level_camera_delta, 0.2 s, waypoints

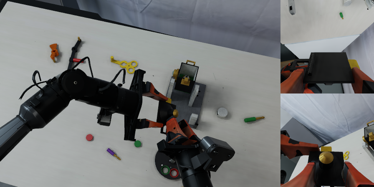R 89 605 203, -20 21 96, 73 68 1, 35. L 46 604 236, 83 56 -2, 14 -18 97, 58. Camera 895, 0 91 42, 100 0 0

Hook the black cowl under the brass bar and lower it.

R495498511502498502499 L500500499500500500459
